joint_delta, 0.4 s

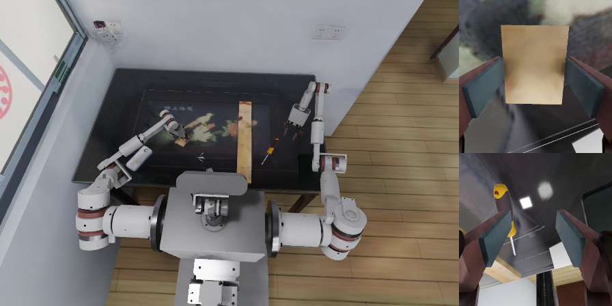R joints 156 -79 -98 -47 21 126 31, 572 -338 112, -23 13 -97, -49 -87 0, 47. L joints -124 -70 143 -93 -34 89 -25, 581 268 10, 16 -8 -98, -43 -90 0, 60. Camera -144 -47 1260, 46 2 -89, 5 -100 0

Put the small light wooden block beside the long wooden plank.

R500496501501501499502501 L466489503482475542516489
